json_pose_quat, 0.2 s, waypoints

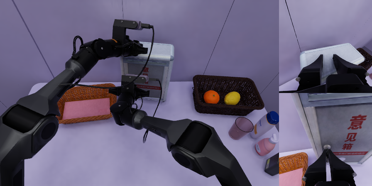R 509 30 145, 92 -8 -37, -10 -99 -2, 4. L 570 6 298, 73 -51 -46, -49 -86 18, 29. Camera -1 1 709, 63 -1 -78, 0 -100 1
{"right": {"position": [0.509, 0.030, 0.145], "rotation": [0.019, 0.827, -0.048, 0.559], "gripper": 0.004}, "left": {"position": [0.570, 0.006, 0.298], "rotation": [0.204, 0.836, -0.174, 0.478], "gripper": 0.029}}

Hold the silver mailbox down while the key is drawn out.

{"right": {"gripper": 0.000}, "left": {"position": [0.567, 0.006, 0.269], "rotation": [0.201, 0.854, -0.177, 0.446], "gripper": 0.030}}
